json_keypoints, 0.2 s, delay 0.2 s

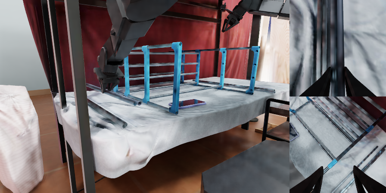R 507 -283 366, 36 44 -82, 78 -63 0, 53. L 497 487 79, 51 3 -86, 5 -100 0, 23. Camera -186 717 210, 83 -51 -22, -52 -85 -1
{"right": {"points": [463.7, -336.5, 464.8, 478.6, -260.1, 366.4, 535.3, -306.2, 366.4]}, "left": {"points": [435.1, 483.8, 181.8, 497.7, 465.5, 78.8, 495.7, 508.4, 78.9]}}

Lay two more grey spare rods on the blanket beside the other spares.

{"right": {"points": [473.9, -246.7, 464.0, 464.9, -168.3, 366.3, 533.7, -195.8, 366.0]}, "left": {"points": [435.2, 476.5, 280.5, 498.5, 467.3, 178.4, 498.4, 487.3, 178.5]}}
